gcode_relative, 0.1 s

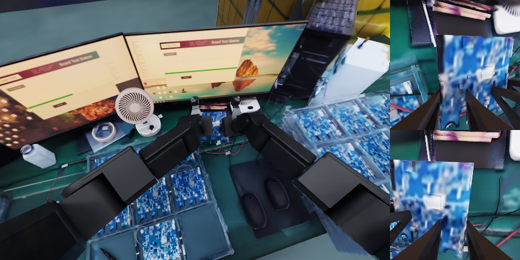R 571 -93 88, 37 33 -86, 20 -94 -28, 33. L 568 -7 94, 43 -26 -86, -2 -96 28, 33. Base. Camera 216 25 677, 51 0 -86, 1 -100 0

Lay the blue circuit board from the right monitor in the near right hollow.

T1 G91 G1 X0.0 Y0.0 Z0.0 A0.0 B0.0 C0.0 S32.2
T2 G91 G1 X0.0 Y0.0 Z0.0 A0.0 B0.0 C0.0 S32.3
M100 (base) -5.0 -0.5 0.2
